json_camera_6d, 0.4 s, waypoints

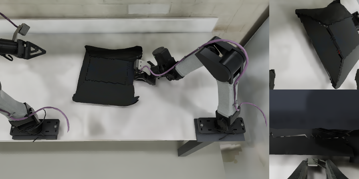R 13 -62 1041, -80 18 57, 9 -91 41, 19. L -398 -162 880, 75 0 66, 64 24 -73, 89. Camera 942, 2 -41 -91
{"right": {"position": [0.013, -0.062, 1.041], "rotation": [-0.594, -0.376, -0.711, 0.087, -0.909, 0.408], "gripper": 0.019}, "left": {"position": [-0.398, -0.162, 0.880], "rotation": [0.157, -0.971, -0.178, 0.639, 0.237, -0.732], "gripper": 0.089}}

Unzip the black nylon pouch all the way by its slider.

{"right": {"position": [0.018, -0.094, 1.059], "rotation": [-0.597, -0.377, -0.708, 0.077, -0.906, 0.417], "gripper": 0.002}, "left": {"position": [-0.381, -0.153, 0.896], "rotation": [0.029, -0.998, -0.063, 0.583, 0.068, -0.810], "gripper": 0.090}}
